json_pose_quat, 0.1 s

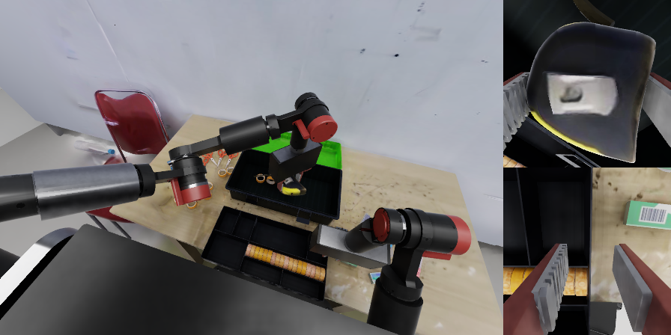R 318 -131 83, 14 0 -99, 0 -100 0, 29. L 497 23 110, 0 0 -100, 71 -70 0, 64. Base. Head 18 52. Camera 106 18 660, 59 20 -78, 30 -95 -1
{"right": {"position": [0.318, -0.131, 0.083], "rotation": [0.002, 0.997, -0.002, 0.071], "gripper": 0.029}, "left": {"position": [0.497, 0.023, 0.110], "rotation": [0.002, -0.923, -0.385, -0.001], "gripper": 0.064}, "base": [0.000, 0.000, 0.000], "head": [0.314, 0.908]}

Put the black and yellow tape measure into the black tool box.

{"right": {"gripper": 0.028}, "left": {"position": [0.496, 0.021, 0.100], "rotation": [0.000, -0.923, -0.384, 0.000], "gripper": 0.023}, "head": [0.314, 0.906]}
